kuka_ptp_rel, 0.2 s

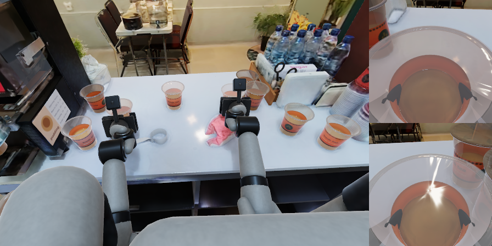R joints 13 -15 -4 -110 -19 33 -2, 652 -138 50, 94 -4 -35, -5 -100 0, 65. L joints 19 6 11 -127 4 38 0, 574 295 49, 92 17 -35, 18 -98 -1, 65. Torso joints 680. Base. Camera 65 60 530, 70 0 -72, -2 -100 -2

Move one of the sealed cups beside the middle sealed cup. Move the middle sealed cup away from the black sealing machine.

R: PTP_REL {A1 -0.01, A2 0.00, A3 0.05, A4 0.00, A5 0.00, A6 0.00, A7 -0.11}
R: GRIP(57.9)
L: GRIP(58.6)
